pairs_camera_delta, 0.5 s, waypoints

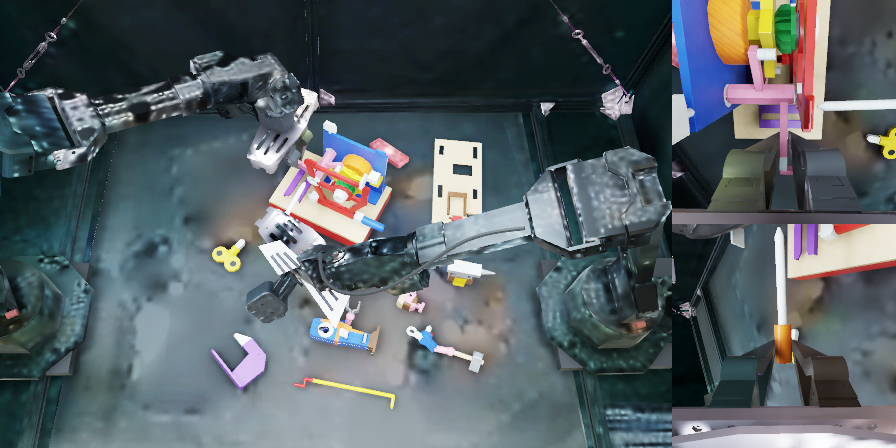R -91 18 942, -50 -18 85, 62 62 49, 15. L -69 -106 1007, 8 47 88, -46 80 -39, 6. Camera 961, 1 -45 -89

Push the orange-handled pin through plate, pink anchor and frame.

R: position x=+4 y=+3 z=+5 rotation rx=-0.1 ry=+0.6 rz=-0.2 grip=-15 | L: position x=+0 y=+0 z=+0 grip=-3
